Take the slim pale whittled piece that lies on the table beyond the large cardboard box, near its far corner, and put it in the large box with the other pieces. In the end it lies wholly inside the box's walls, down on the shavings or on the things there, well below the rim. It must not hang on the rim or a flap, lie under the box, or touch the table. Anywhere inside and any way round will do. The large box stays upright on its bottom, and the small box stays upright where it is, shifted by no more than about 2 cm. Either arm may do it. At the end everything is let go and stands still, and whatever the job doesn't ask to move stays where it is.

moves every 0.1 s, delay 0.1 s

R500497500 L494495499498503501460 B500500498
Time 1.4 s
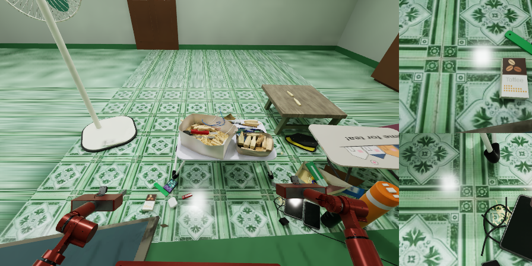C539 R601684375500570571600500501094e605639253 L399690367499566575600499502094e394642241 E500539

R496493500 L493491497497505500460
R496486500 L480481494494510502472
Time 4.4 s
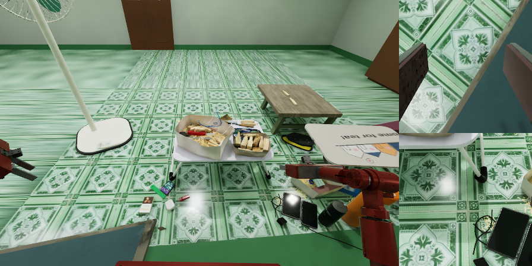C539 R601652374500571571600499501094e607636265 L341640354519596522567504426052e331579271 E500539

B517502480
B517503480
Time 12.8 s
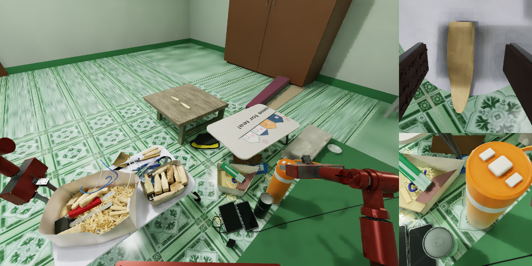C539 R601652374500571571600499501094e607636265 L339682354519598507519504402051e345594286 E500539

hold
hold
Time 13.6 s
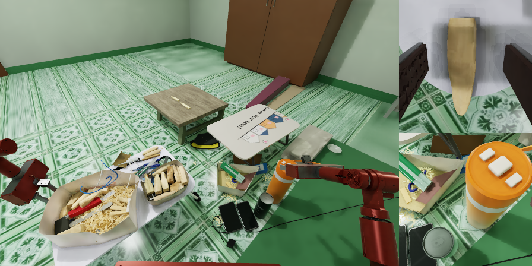C539 R601652374500571571600499501094e607636265 L338683354519598507518504402051e346594287 E500539

L499503500
L499503500
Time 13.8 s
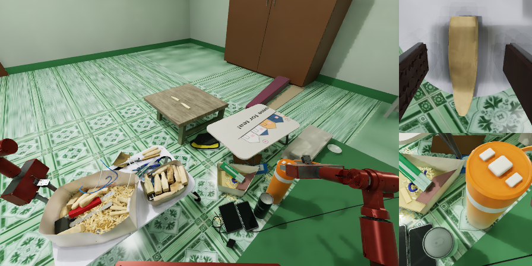C539 R601652374500571571600499501094e607636265 L338684354519598507518504402051e346594287 E500539

L499503501
L499503501
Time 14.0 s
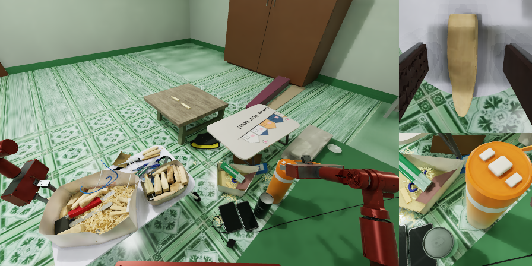C539 R601652374500571571600499501094e607636265 L338685354519598507518504402051e347594288 E500539

L499503500
L499503500
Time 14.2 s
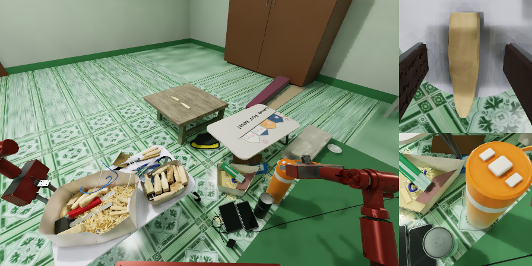C539 R601652374500571571600499501094e607636265 L338685354519598507518504402051e347594288 E500539

L499503500500501499500
L499503501
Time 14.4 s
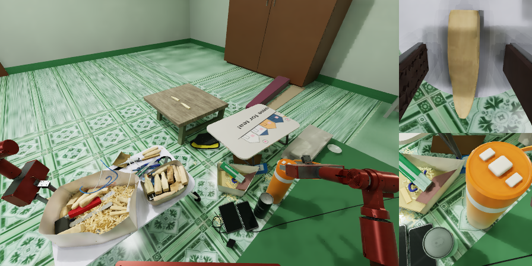C539 R601652374500571571600499501094e607636265 L337686354519598507518503402051e348594289 E500539

L499503501
L499502501
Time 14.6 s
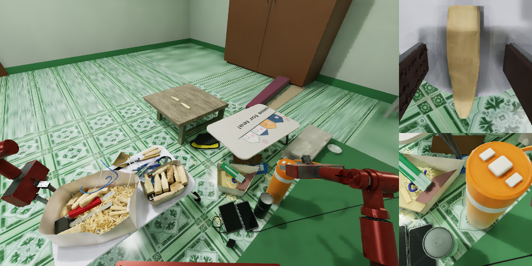C539 R601652374500571571600499501094e607636265 L337687354520598507517503402051e349593290 E500539

L499503500
hold
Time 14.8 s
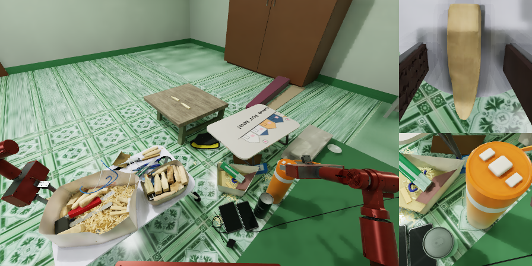C539 R601652374500571571600499501094e607636265 L337687354520598507517503402051e349593291 E500539

L500500500
hold
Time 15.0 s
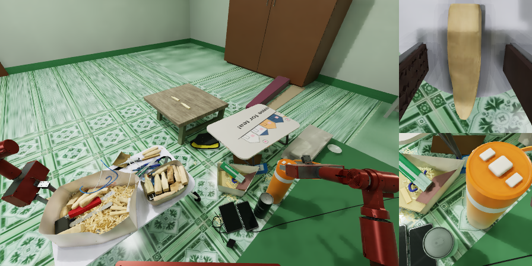C539 R601652374500571571600499501094e607636265 L337687354520598507518503402051e349593291 E500539

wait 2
L500500500500500500460
L500500500500500500460
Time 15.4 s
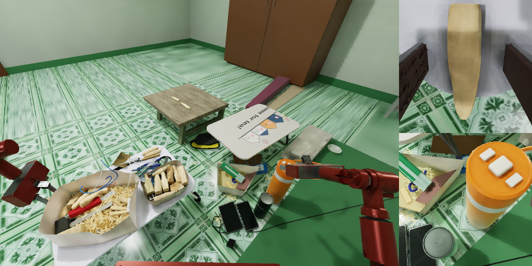C539 R601652374500571571600499501094e607636265 L337687355520598507518503402043e349593291 E500539

L500500500500500500473
L500501499500500500489
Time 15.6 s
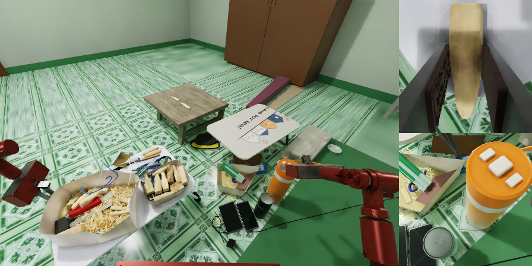C539 R601652374500571571600499501094e607636265 L337687355520598507518504402020e349593291 E500539

L500501499500500500490
L500500500500500500489
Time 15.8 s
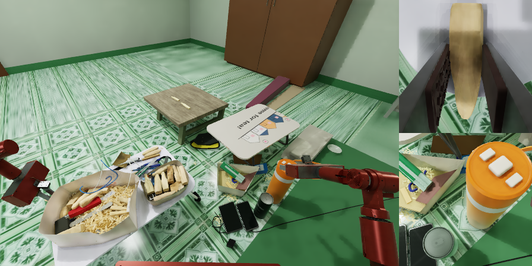C539 R601652374500571571600499501094e607636265 L337687355520598507517504402020e349593291 E500539

L500490500
L500481500
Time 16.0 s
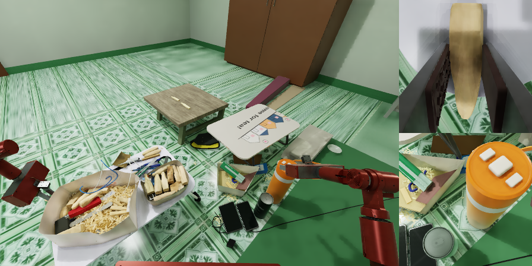C539 R601652374500571571600499501094e607636265 L337686355520598507517504402020e349593290 E500539

L500465500
L499450499
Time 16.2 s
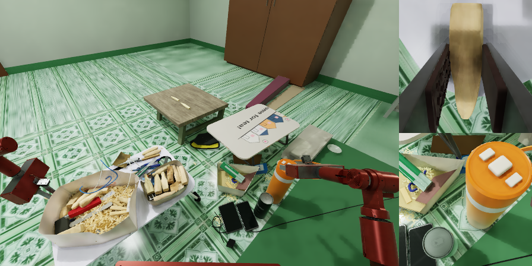C539 R601652374500571571600499501094e607636265 L338682355520598507516503401020e347592289 E500539

L499446499
L498446500
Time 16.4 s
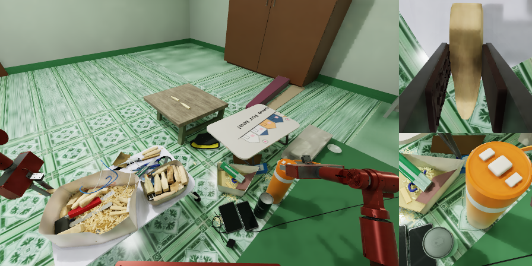C539 R601652374500571571600499501094e607636265 L338671354520598506516503401020e343589286 E500539

L499454499
L499463500
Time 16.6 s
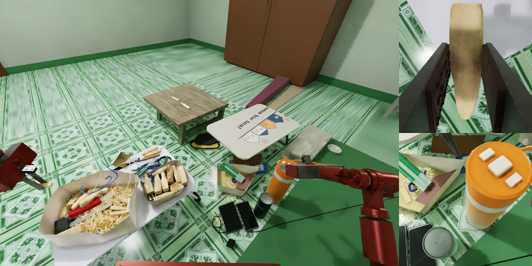C539 R601652374500571571600499501094e607636265 L338659355520598507516503401020e341585285 E500539

L500481500
L500497499
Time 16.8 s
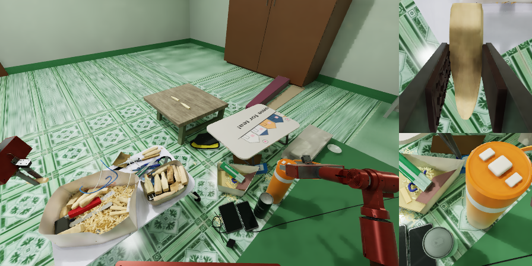C539 R601652374500571571600499501094e607636265 L338652355520598507516503401020e340583285 E500539

hold
hold
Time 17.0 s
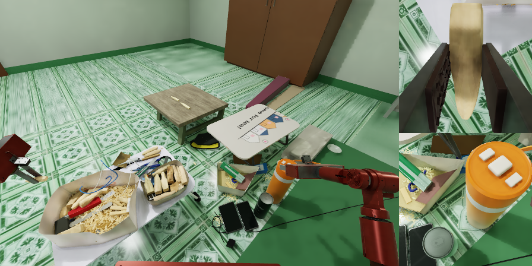C539 R601652374500571571600499501094e607636265 L338651355520598507516504401020e339582285 E500539

L508500497499499500490
L516500494499497501490
L533500486498495502490
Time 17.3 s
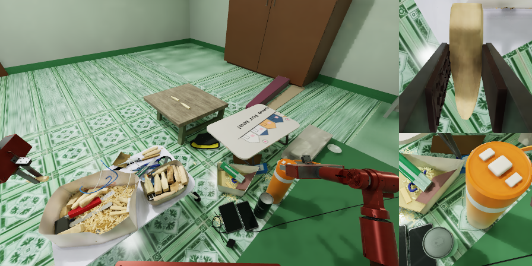C539 R601652374500571571600499501094e607636265 L340651354519598507518503402020e339583284 E500539

L548500480497494502490
L552502477496493502490
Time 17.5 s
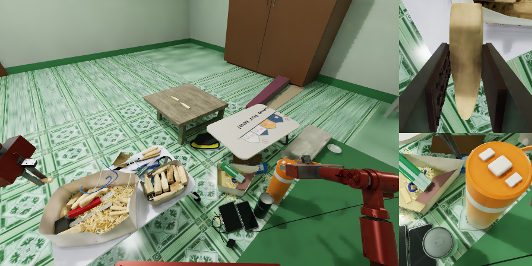C539 R601652374500571571600499501094e607636265 L348651351517598506523502403020e338586281 E500539

L554502476496493503490
L555501476497493503490
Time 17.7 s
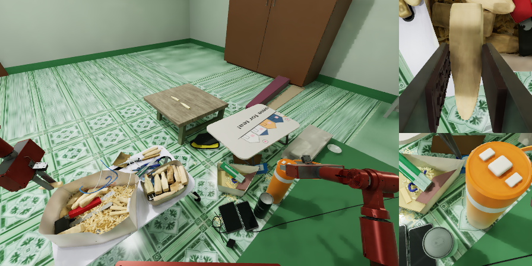C539 R601652374500571571600499501094e607636265 L360651346515599505530500404020e338589278 E500539

L556501477497493503490
L557501477497493503490
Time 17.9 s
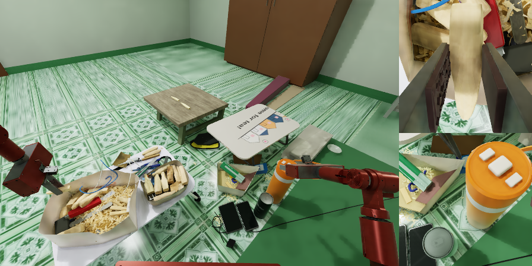C539 R601652374500571571600499501094e607636265 L372651341513599504536499407020e339592278 E500539

L556502477497492503490
L549516480497494502490
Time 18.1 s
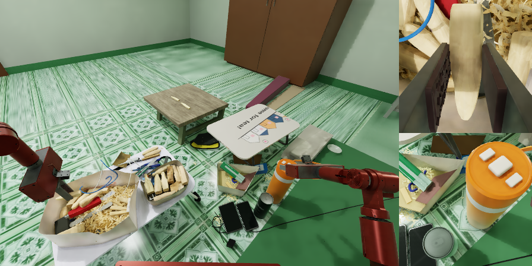C539 R601652374500571571600499501094e607636265 L384651336510599502542497409020e343596281 E500539

L542529484497496501490
L526538490499497501490
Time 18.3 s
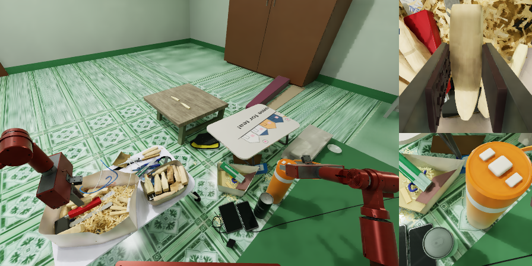C539 R601652374500571571600499501094e607636265 L394655332509600500546496411020e348602283 E500539

L512545494
L506540496
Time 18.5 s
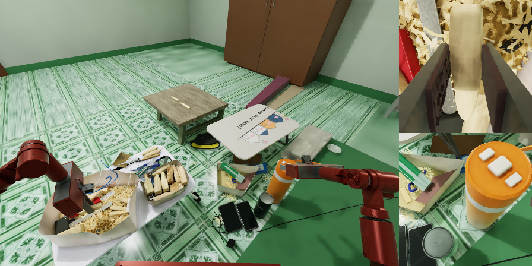C539 R601652374500571571600499501094e607636265 L399664330509600500547496412020e351607282 E500539

L504532498
L502521498
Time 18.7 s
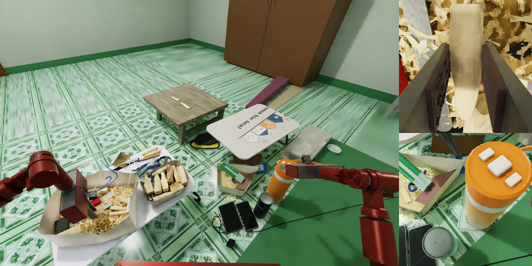C539 R601652374500571571600499501094e607636265 L399672329508600500547496412020e352610279 E500539

L502512499
L501506499
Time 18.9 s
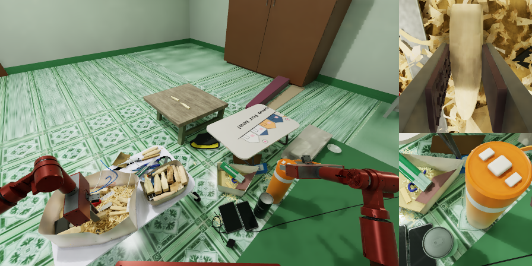C539 R601652374500571571600499501094e607636265 L400676329508600500547496412020e353612278 E500539

Le497497501
Le497496502
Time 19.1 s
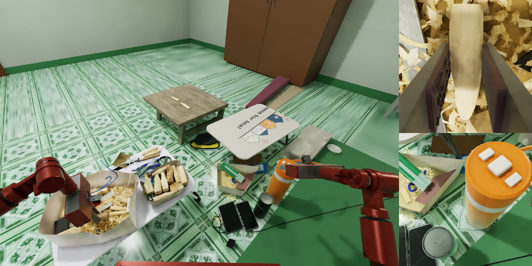C539 R601652374500571571600499501094e607636265 L400677329508600500547496412020e353612278 E500539

hold
hold
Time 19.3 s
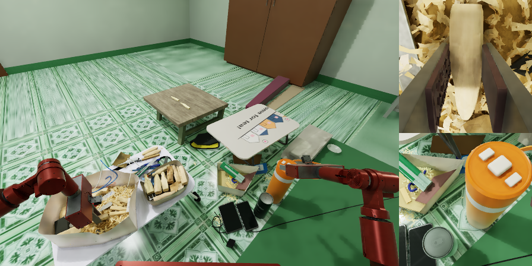C539 R601652374500571571600499501094e607636265 L401678328508600499546495411020e353612278 E500539

hold
L500502500
L500503500
L500503500
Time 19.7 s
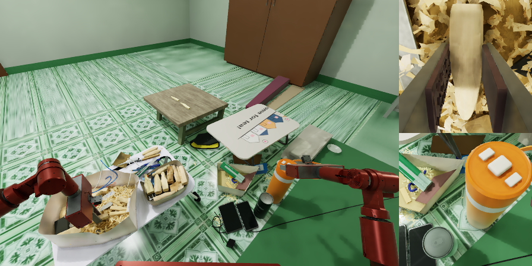C539 R601652374500571571600499501094e607636265 L401678329509600499546495412020e353612278 E500539

L500504500
L500504499
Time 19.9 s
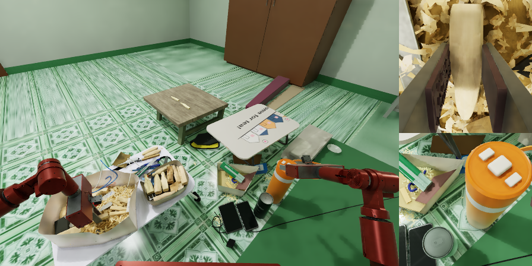C539 R601652374500571571600499501094e607636265 L401678329509600499547495412020e353612278 E500539

L500503499
L500503500
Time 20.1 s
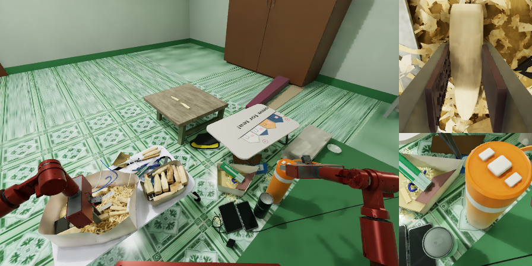C539 R601652374500571571600499501094e607636265 L401679329508600499547495412020e353612278 E500539

L499504500
L500504500
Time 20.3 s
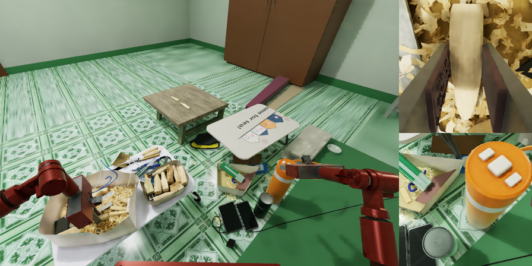C539 R601652374500571571600499501094e607636265 L400679329508600500547496412020e353612277 E500539

L500500500
L500500500
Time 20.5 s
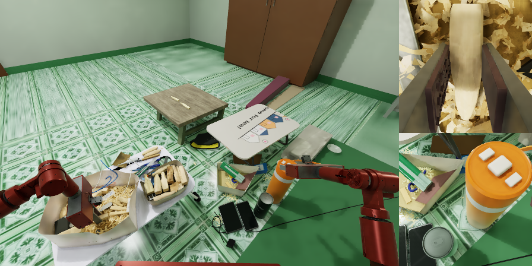C539 R601652374500571571600499501094e607636265 L401680329509600500547496412020e353613277 E500539

L500500499
hold
L499499500
hold
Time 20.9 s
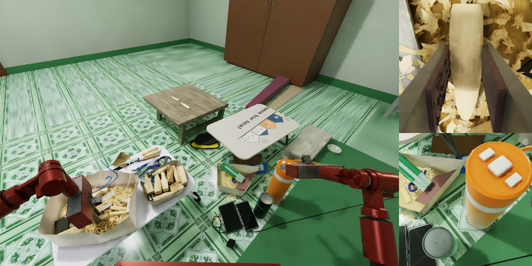C539 R601652374500571571600499501094e607636265 L401679329509600500547496412020e353613277 E500539

L500500500500500500522
L501500500500500500522
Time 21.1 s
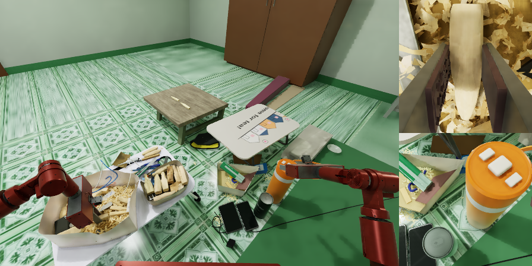C539 R601652374500571571600499501094e607636265 L401679329509600500547496412024e353613277 E500539

L500500499500500500511
hold
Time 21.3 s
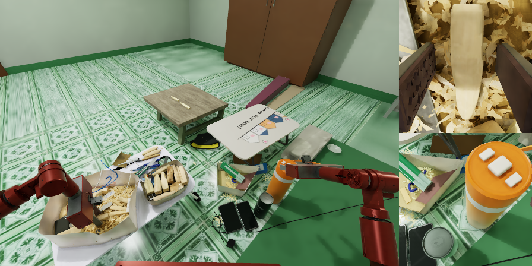C539 R601652374500571571600499501094e607636265 L401680329509600500547496412041e353613277 E500539

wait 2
L500490501
L499481501499500501500
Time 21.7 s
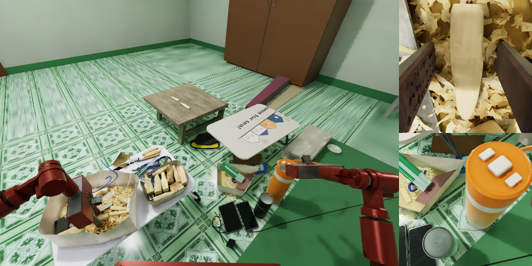C539 R601652374500571571600499501094e607636265 L401679329508600499547495412041e353612278 E500539

L497465503499500502500
L497451504499500503500
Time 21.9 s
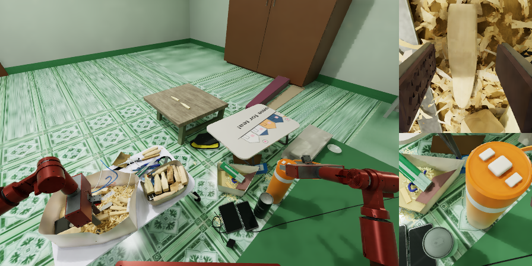C539 R601652374500571571600499501094e607636265 L401674329507600498547495412041e353610280 E500539

L496447505499501503500
L496448506499501503500
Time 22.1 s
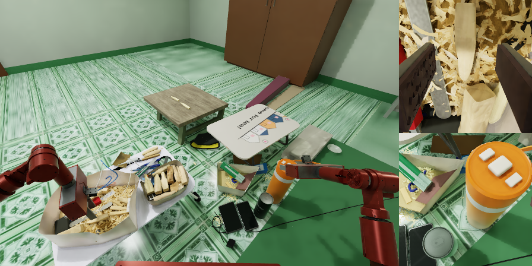C539 R601652374500571571600499501094e607636265 L400663329505600497547495412041e353606285 E500539

L498463504
L499478503
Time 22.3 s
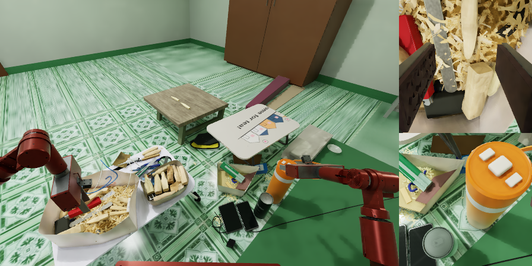C539 R601652374500571571600499501094e607636265 L398653331502600496547496412041e353601289 E500539

L499490501
L500497500
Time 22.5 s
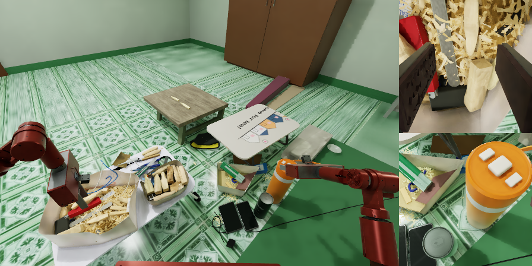C539 R601652374500571571600499501094e607636265 L398649331502600496547496412041e353600291 E500539

hold
hold
